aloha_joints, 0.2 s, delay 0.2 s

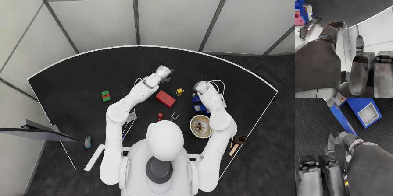R joints 106 -29 -48 48 -107 15 19, 602 -358 117, -3 -54 -84, -92 -31 23, 0, tips -43 -94 188, -44 -98 189, -28 -79 95, -8 -80 88, 11 -86 81. L joints 98 -10 -17 48 -87 -13 -4, 667 -85 272, 36 -41 -84, 84 -25 48, 30, tips -50 79 191, -48 119 191, -26 85 90, -5 87 85, 13 92 75. Camera 33 53 1293, 40 2 -92, 6 -100 0
[1.713, -0.166, -0.288, 0.842, -1.512, -0.219, -0.072, 0.31, -0.050, 0.079, 0.191, -0.048, 0.119, 0.191, -0.026, 0.085, 0.090, -0.005, 0.087, 0.085, 0.013, 0.092, 0.075, 1.847, -0.505, -0.837, 0.831, -1.867, 0.260, 0.339, 0.00, -0.043, -0.094, 0.188, -0.044, -0.098, 0.189, -0.028, -0.079, 0.095, -0.008, -0.080, 0.088, 0.011, -0.086, 0.081]

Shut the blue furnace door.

[1.713, -0.166, -0.288, 0.842, -1.512, -0.219, -0.072, 0.33, -0.049, 0.080, 0.190, -0.048, 0.118, 0.191, -0.026, 0.085, 0.090, -0.005, 0.087, 0.085, 0.013, 0.092, 0.075, 1.950, -0.617, -0.905, 1.058, -2.015, 0.081, 0.363, 0.00, -0.043, -0.094, 0.188, -0.044, -0.098, 0.189, -0.028, -0.079, 0.095, -0.008, -0.080, 0.088, 0.011, -0.086, 0.081]
